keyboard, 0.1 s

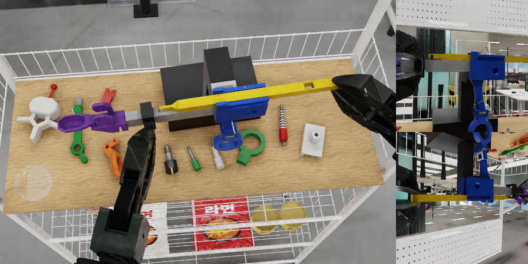R 201 558 338, -76 -2 65, 0 -100 -4, 12. L -69 579 268, 19 -4 98, 1 100 3, 15. Camera 774, 0 90 43, 100 0 0

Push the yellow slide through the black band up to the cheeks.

R> x12 L> r2 x15
